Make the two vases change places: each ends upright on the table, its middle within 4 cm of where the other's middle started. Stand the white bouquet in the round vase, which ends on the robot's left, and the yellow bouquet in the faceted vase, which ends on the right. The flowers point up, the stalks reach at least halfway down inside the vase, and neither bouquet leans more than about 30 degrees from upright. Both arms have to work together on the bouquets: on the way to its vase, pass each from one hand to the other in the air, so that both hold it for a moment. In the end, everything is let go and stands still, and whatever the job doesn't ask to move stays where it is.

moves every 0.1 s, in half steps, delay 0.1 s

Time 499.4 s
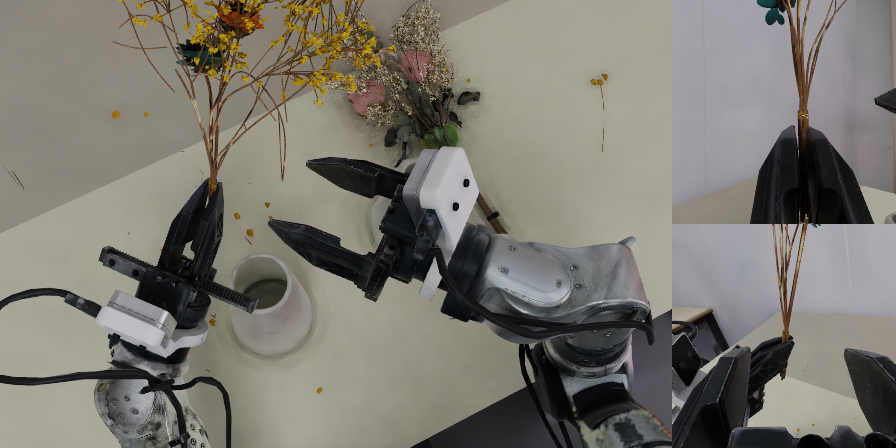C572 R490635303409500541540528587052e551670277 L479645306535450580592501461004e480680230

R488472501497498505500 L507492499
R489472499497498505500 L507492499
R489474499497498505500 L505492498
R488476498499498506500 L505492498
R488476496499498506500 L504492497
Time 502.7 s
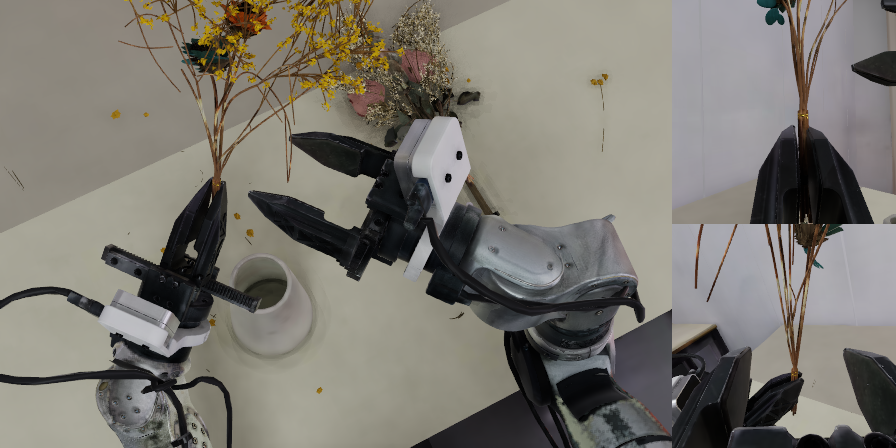C572 R488629305410497543540532586052e546666279 L480644306535450579592502460004e480680230

hold
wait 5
R488500509
R477500517
R465502527500502500494
R464504528500504500494
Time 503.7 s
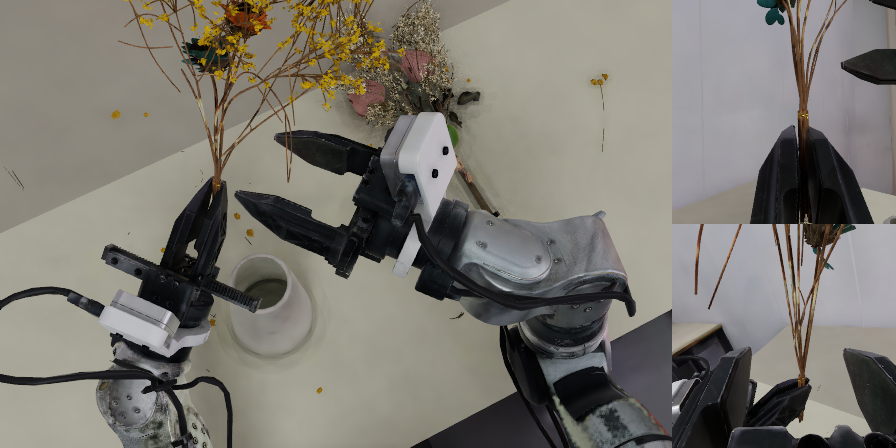C572 R484628306409497541537532587050e545666279 L480644306535450579592502460004e480680231

R468502526
R477502522
R480500516501502498494
R483500514501502498494
R484500512
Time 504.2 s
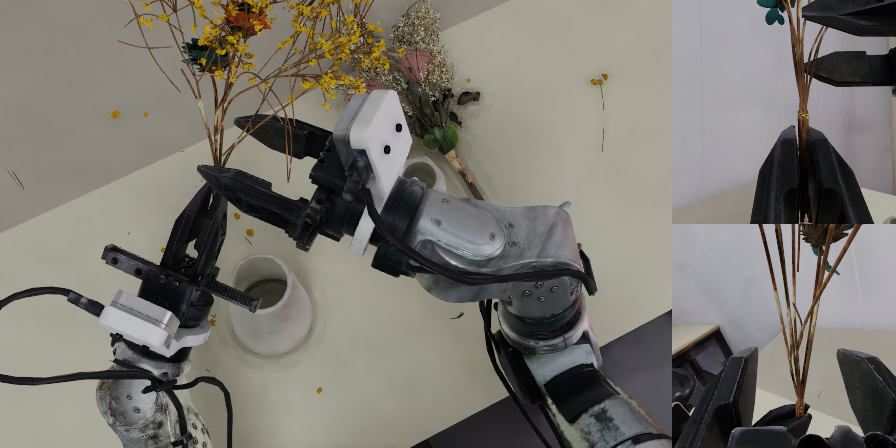C572 R478629309409497541538533587042e543664280 L480644306535450579592502460004e480680231

R486500513
R490498510
R490498510
R491498509
R493496508502502501460
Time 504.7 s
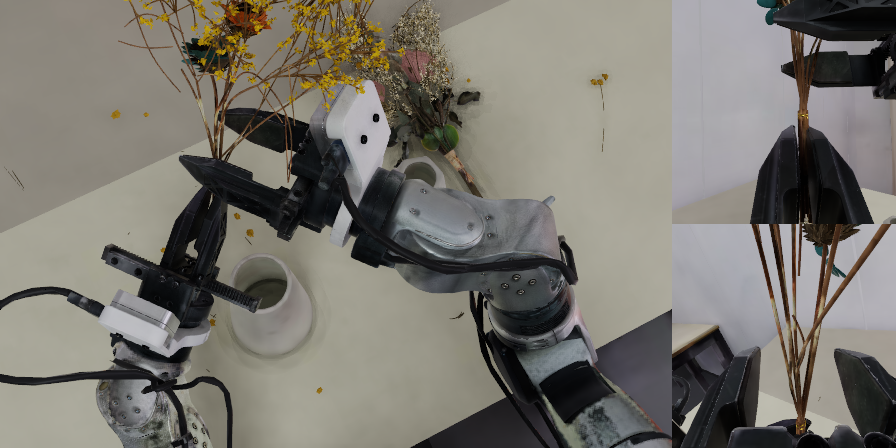C572 R475629310409498541538533586041e542663280 L480644306535450579592502460004e480680231

R499496506502502501460
R501496503502502501473
R500496500502500501492
R501496498502500501493
R501496498502500501493
